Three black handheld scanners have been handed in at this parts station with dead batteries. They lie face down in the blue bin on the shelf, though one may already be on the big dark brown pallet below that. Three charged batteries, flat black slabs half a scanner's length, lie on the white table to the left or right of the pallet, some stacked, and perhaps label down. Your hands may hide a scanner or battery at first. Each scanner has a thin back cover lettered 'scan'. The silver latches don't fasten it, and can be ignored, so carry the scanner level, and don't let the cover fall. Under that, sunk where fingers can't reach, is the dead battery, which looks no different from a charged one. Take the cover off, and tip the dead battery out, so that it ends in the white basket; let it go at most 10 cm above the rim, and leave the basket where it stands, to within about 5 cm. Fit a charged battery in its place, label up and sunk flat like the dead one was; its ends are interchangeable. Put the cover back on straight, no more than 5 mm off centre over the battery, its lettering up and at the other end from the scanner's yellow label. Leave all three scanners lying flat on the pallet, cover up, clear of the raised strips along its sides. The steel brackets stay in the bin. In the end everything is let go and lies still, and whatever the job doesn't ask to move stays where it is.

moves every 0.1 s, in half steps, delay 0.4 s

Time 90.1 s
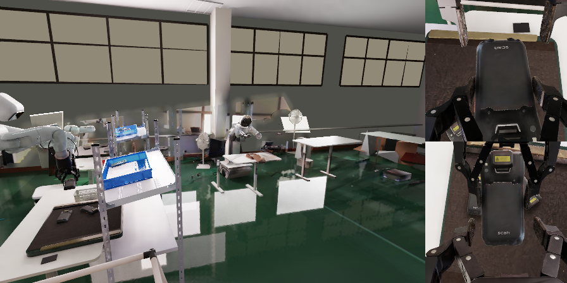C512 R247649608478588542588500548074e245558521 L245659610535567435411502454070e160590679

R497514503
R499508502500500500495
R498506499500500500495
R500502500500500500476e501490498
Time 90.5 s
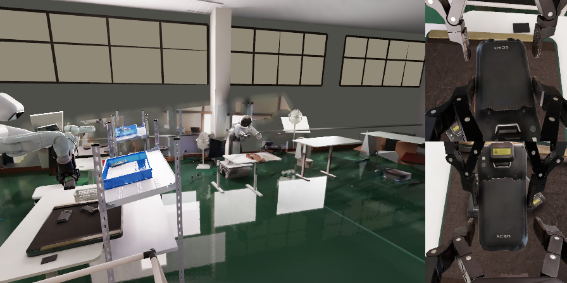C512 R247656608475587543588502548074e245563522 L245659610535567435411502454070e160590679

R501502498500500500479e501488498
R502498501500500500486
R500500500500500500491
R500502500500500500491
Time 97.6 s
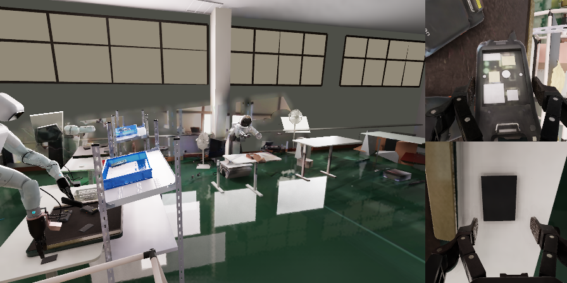C512 R258725520504600501546500411067e235584487 L235704626566554448524419447070e130617665

L519512375542576454490
L519520383540576455490
L516528391538574454490
L517536417528560463490
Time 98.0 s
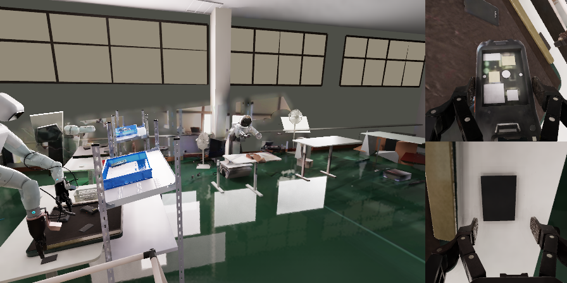C512 R258725520504600501545499411067e234584487 L236708605553558438473443423070e139619663

L513542439521548471490
L512542468512524485490
L509538482501508496490
L505530493
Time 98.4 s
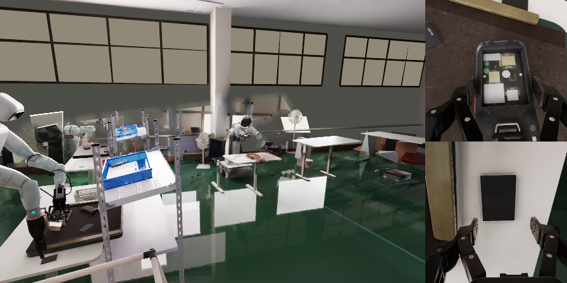C512 R258725520504600501545499411067e234584487 L236716580534565432417488446070e156622654

L506518496
L508504495
L505502498
L504500501500498500515
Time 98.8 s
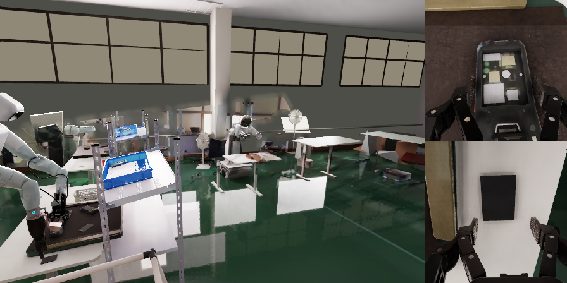C512 R258725520504600501545499411067e234584487 L237725575529567432408501462070e166624645

L503500503500498500515e495498509
L501500503501500498513
L499504508
L502502505
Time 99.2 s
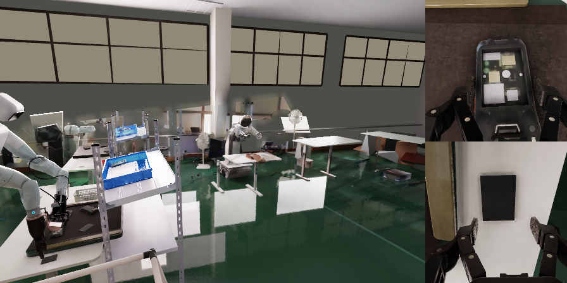C512 R258725520504600501545499411067e234584487 L237726574529566431408500461071e169623643

hold
hold
hold
hold
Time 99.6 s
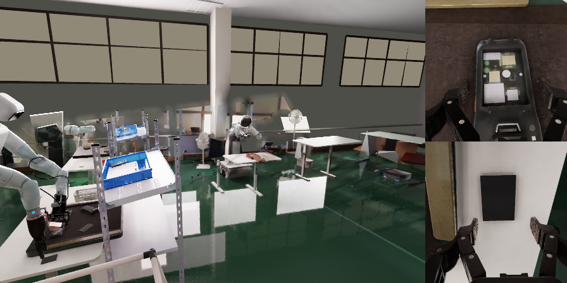C512 R258725520504600501545499411067e234584487 L237726574529566431408501461084e169623644

hold
R501518504 L499488502
R501538509 L499478504
R499546515 L497466508502500501500
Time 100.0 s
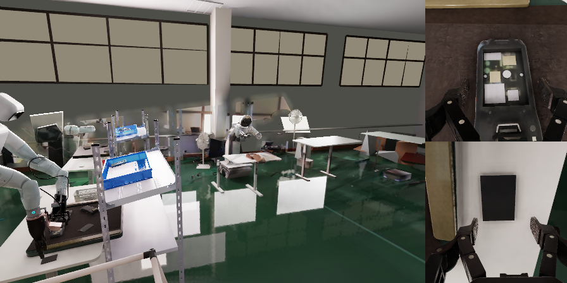C512 R258725520504600501545499411067e234584487 L238726574530566431408500461084e168623644

R498544516502498501500 L492460510
R500532511 L497448503506500500500
R499518508 L499446497511498504500
R502506507502500501495 L507442488515500501500
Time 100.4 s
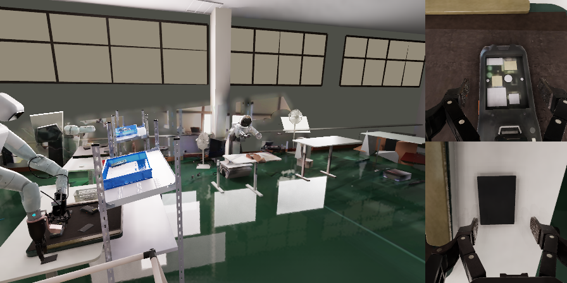C512 R258728519504600500545499411067e234586489 L238723574530566431408500461084e167623646

R502502507502500501495 L514442486513500498500
R502500505500500500489 L510462489507502498500
R500502506500500500491 L508484496
R501500504500500500479
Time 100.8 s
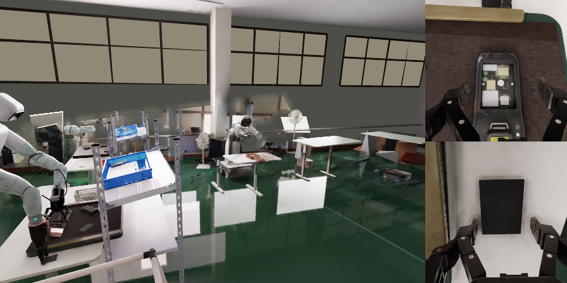C512 R257735520503600501546499411066e233591492 L237713573528571436410497457084e163619655

R501500503500500500483
R501500503500500500488
R501500503500500500488
R501500503500500500488
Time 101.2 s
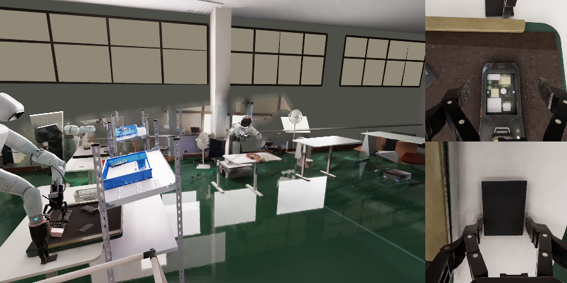C512 R257735521503600501546500411056e233592492 L239707572528574439409500458084e166616658

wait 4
R500484500
R500470500
R499442504508502503490
R494420506513506505490
R480402525531512509490
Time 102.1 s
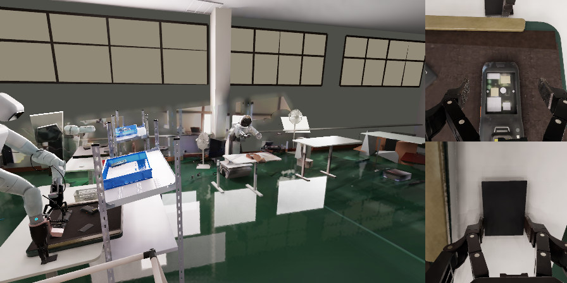C512 R257735522503600501546500411051e233591492 L238707572528574439409500458084e166616658

R465392545546516514490
R454386551551522518490 L492474510485492507500
R449382560551520518490 L483446517469486516500
R442382566550518520490 L477424541458476527500
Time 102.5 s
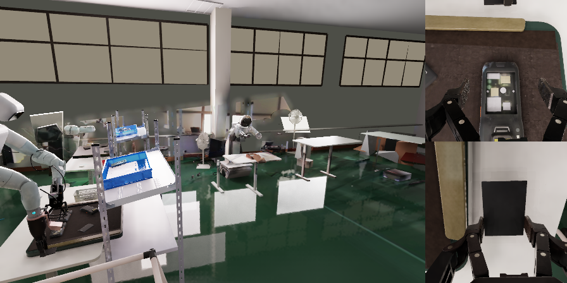C512 R256722525500600510545509411051e232583483 L238707572528574439409500458084e165616658

R444380567551518518490 L470412549451472536500
R445380565551516518490 L467398550449468541482
R442382562551514518490 L464392547450466546482
R442382566553514517490 L462386541449468547487
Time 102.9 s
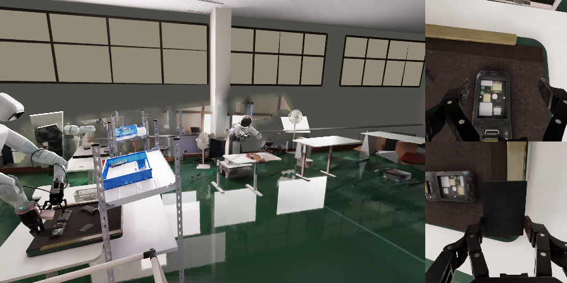C512 R248702535493591540534540415051e223576466 L237701571527567431411490455084e164615660

R445382565553512519490 L462388541450468550500
R445380563553510519490 L461388533450468550500
R447378566554510515490 L458388527450470550500
R445384565552510515490 L454392511449478552500
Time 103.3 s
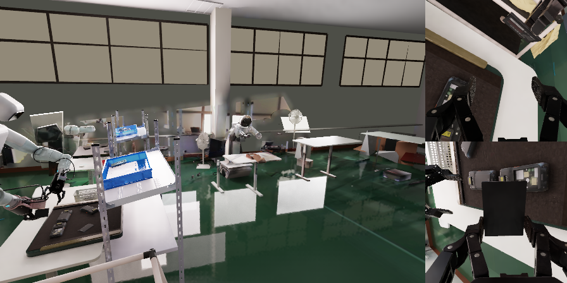C512 R234674551488565575519576438051e211576455 L230675579528543414434443451068e155612667

R446388561552508515490 L457398502448482549500
R454404551545506512490 L464414493454490539500
R464420542536504511490 L467434490459496532500
R481454523521502506490 L482464491477498517500
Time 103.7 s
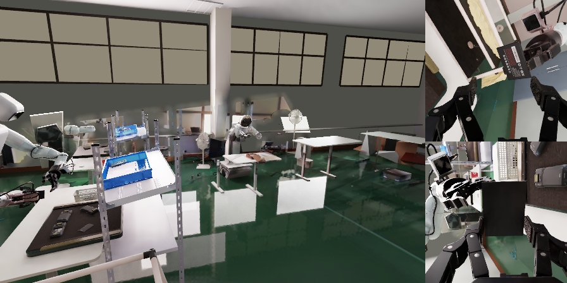C512 R224654563488535593509593466051e205579452 L225652584535522409467412466067e145609672

R495482509508502503490e489516502 L492494497494498504500
R502496501 L496502499
hold
hold
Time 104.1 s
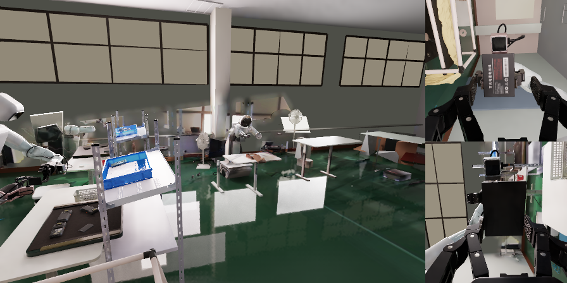C512 R214634574490502600500600498051e200589454 L218632583539501408499400498067e135609673

L502496501
hold
hold
hold
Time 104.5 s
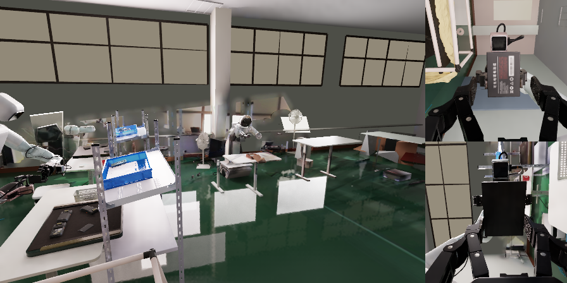C512 R213632575491500600499600500051e199590454 L217633583539500408500400500067e134609673

hold
hold
hold
L507500488
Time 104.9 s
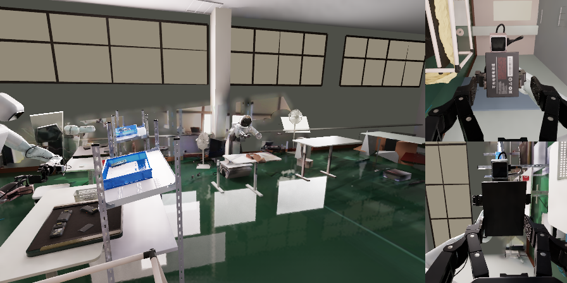C512 R214632575491501600499600499051e199590454 L217632583540500408500400500067e134609673

L514500473499500502500
L516498461
L514498454
L512498462
L506498470
L502502484
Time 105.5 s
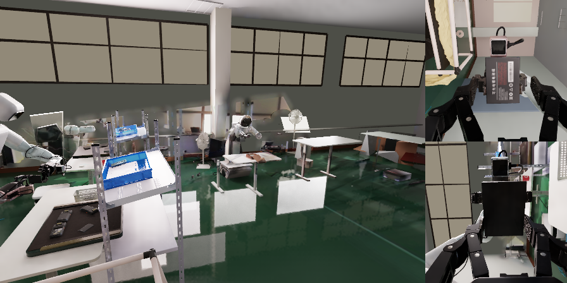C512 R214632575491500600499600499051e199590454 L219632580540500409501400500067e134610672

L499504491
L499504496501502503494
L499504496501502503494
L501502498500500500473
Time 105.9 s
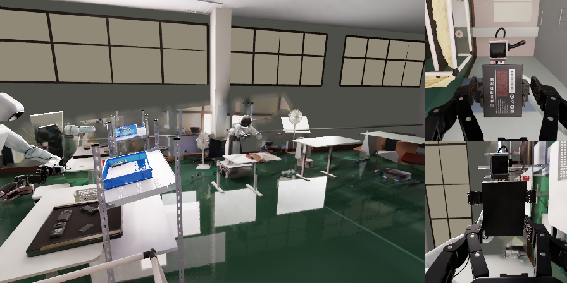C512 R214632575491500600499600499051e199590454 L222631574540500408500400500067e135611671

L498502499501500498476
L498502499500500500484
L500502500500500500487
L500502500500500500488
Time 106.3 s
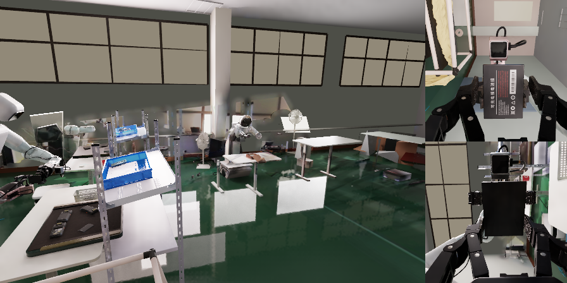C512 R214632575491500600499600499051e199590454 L222632573540500408501400500059e136611671

L500500500500500500487
R500500500500498500505
hold
hold
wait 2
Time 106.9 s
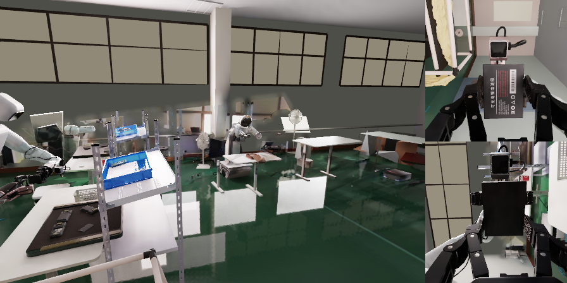C512 R214632575491501600499600499051e199590454 L222632573540500408501400500052e136612671

R501500498500500500514
R501500496500502500508
R504500484500504500514
R503502474500506500508
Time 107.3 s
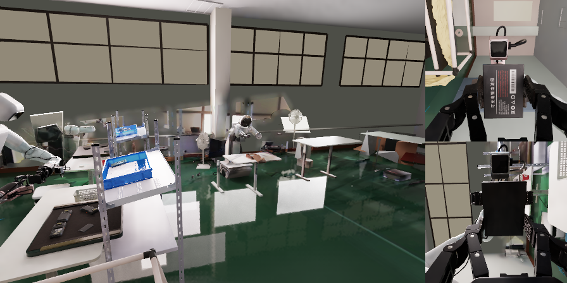C512 R213632575491501600499600499052e199590454 L222632573540500408501400500052e136612671

R516510455493508495506 L499504502503500499490
R525520441488508491500 L501510503505502498490
R559548453475502480500 L503534510518506492490
R583574475463494472500 L507554517530510487490
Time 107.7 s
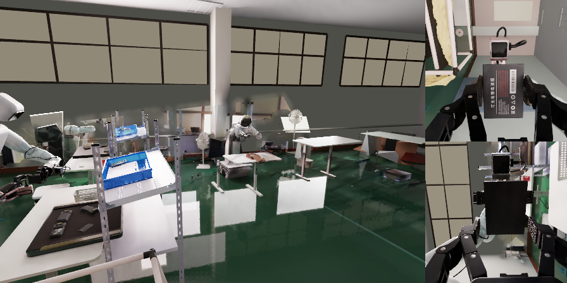C512 R214632573492500600499600500064e199589453 L222632573540500408501400500052e136612671

R608588494460492464500 L514584520544518478490
R609598503462490465500 L520604520556522469490
R607600515462488465507 L531614509560528464490
R604602523462488465507 L534616500560532462490
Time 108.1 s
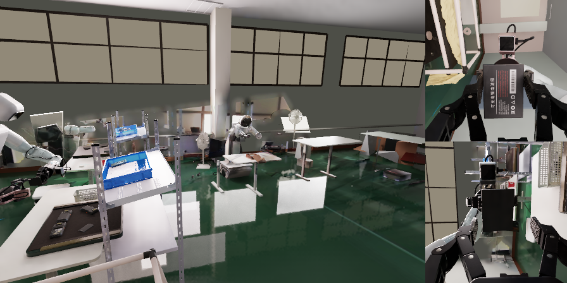C512 R221639564495513599508599487068e199585452 L221638574537507407497400491052e138610672

R603604527462486465505 L538618490558536462490
R600608530460484464500 L537616486557540459490
R587612536459478460500 L535616479555546458490
R575616540461472456500 L534614476554550458490
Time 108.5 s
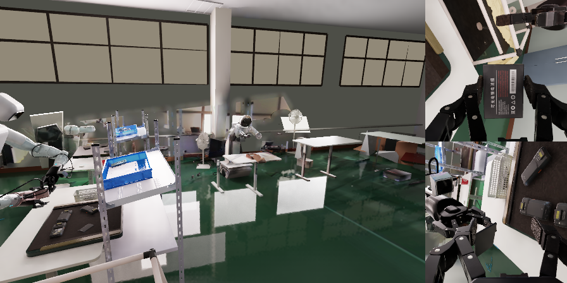C512 R241656565494538592530589465070e209584457 L223659577527535410477412459052e149607673

R562622546461468456500 L533610474550550463490
R554624549459464453500 L530606470546552466490
R546618550461462454500 L525588471538546471490
R542614549463460455500 L521572471530540477490
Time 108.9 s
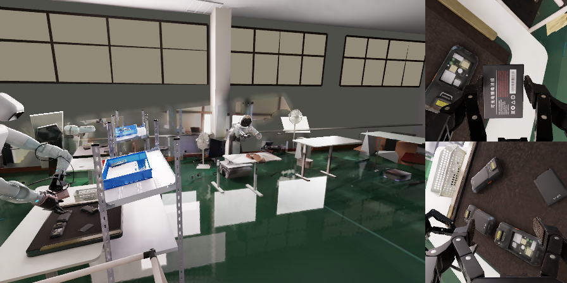C512 R262682572498567575560560447074e224586473 L229691578516569429438451439052e166606667

R534596542469464463500 L513538481515522488490
R526578539473470469500 L505508485503506497490
R518540521485484482500 L505498498
R505508510498494495500e494512511
